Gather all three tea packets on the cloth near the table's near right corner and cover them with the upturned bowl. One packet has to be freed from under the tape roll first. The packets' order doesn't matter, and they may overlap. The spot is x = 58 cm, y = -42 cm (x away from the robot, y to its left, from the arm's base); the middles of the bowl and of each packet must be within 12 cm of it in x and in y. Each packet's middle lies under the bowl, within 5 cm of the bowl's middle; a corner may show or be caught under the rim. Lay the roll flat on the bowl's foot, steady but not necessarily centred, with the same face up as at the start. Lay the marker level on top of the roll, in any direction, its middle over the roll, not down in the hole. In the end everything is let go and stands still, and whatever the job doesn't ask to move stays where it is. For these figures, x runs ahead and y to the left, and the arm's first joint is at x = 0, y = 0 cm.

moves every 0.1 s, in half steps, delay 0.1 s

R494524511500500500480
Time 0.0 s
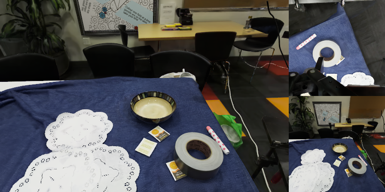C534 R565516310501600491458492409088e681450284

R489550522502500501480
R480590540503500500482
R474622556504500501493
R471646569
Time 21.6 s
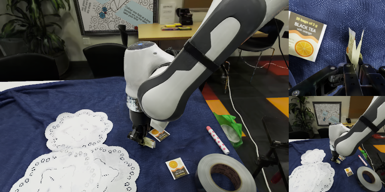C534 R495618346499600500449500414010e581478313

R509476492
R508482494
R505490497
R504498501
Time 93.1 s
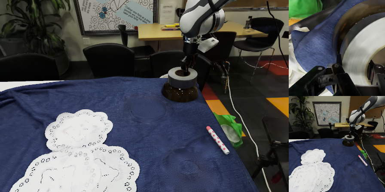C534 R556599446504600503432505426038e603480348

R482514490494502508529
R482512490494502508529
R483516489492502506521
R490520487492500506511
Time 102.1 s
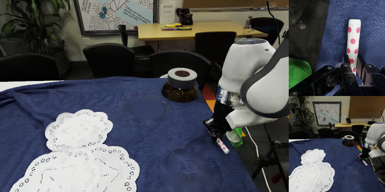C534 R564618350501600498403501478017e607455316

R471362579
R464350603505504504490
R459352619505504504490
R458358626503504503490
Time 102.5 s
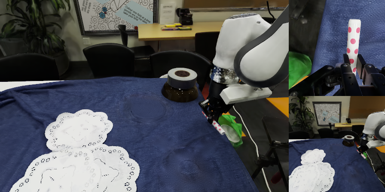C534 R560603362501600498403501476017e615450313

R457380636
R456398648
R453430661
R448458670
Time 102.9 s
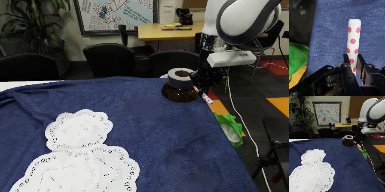C534 R553586381500600498402499478017e618449315

R443482676
R436498678
R432502680
R430500681
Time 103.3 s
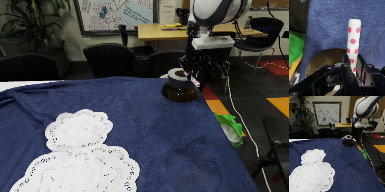C534 R547583404500600499403500478017e610456324

R433498665
R436496649
R449510606
R460526571
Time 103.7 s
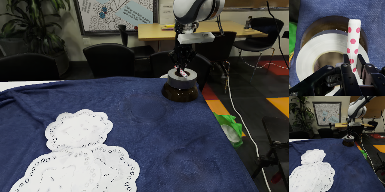C534 R541585426501600498403501478017e601469336

R471526538
R478518523
R482506516
R486504514505502504490
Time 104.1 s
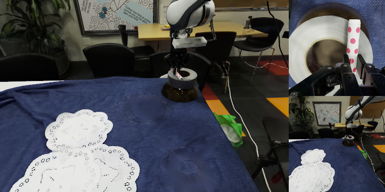C534 R538591432502600498403501477017e598477341

R488504511
R488504511
R488504511505502504526
R488504511505502504526
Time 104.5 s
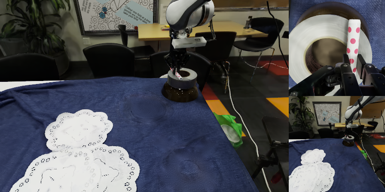C534 R538591432502600498403501477017e598477341

R488504511505502504526
R489498514505502504517
R493492512505502504507
R494490508
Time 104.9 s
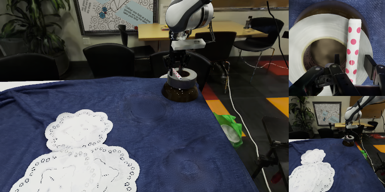C534 R537593432501600498403501478043e597478341

R498490506
R499490502
R500490500
R501492498
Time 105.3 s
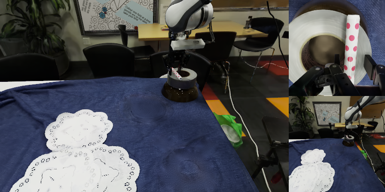C534 R536593433500600500402500478043e597478342

R501492498
R503494497
R503494497
R503496497
R503496497
R504496495
R504496495
R504498495
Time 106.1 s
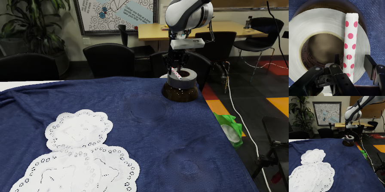C534 R536592434500600500402500478043e597478341

R504500495
R507500495
R507502495
R504500495
R504500495
hold
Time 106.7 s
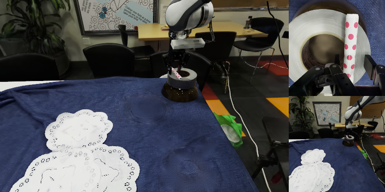C534 R536592433500600500402500478043e597478341

R501482498
R500464500
R500444500501500498540
R502430501501500498540
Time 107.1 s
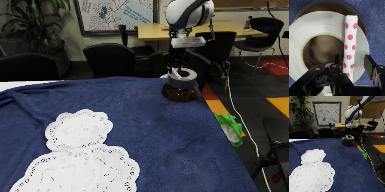C534 R536590433500600499402500478044e598477341

R503414503501500498540
R502400504503498497534
R502404507504498495524
R501412508504498495514
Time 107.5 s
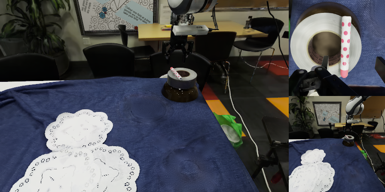C534 R536577432498600498402498479079e601472339

R501444508505498494505
R501474511505498494500
R501496511505498494500
R501506514505500494500
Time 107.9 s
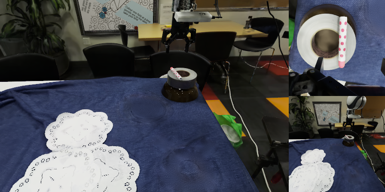C534 R536567431497600498402497478089e603468337

R501508514505500494500
R501506514505500494500
R500506513505498494500
R497506510
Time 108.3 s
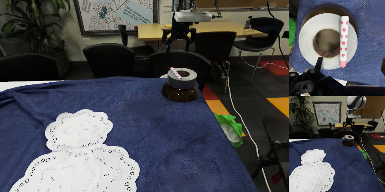C534 R537567432499600499402499479089e603468336

R494506511
R494504511
R495502509
R498500506
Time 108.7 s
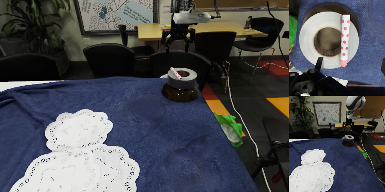C534 R536568433501600500402501478089e602469337

hold
hold
hold
hold
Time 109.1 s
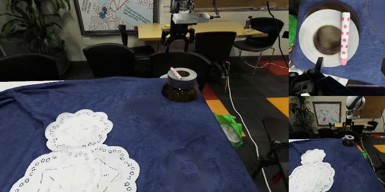C534 R536568433501600501402501478089e602470337

hold
hold
hold
hold
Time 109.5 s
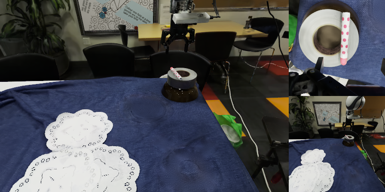C534 R536568433501600501402501478089e602470337

hold
hold
hold
hold
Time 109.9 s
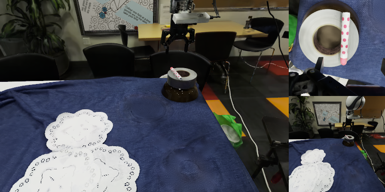C534 R536568433501600501402501478089e602470337

hold
hold
hold
hold
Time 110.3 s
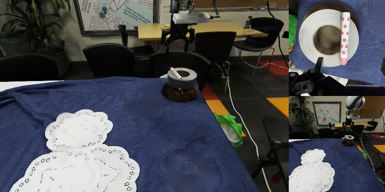C534 R536568433501600501402501478089e602470337

done
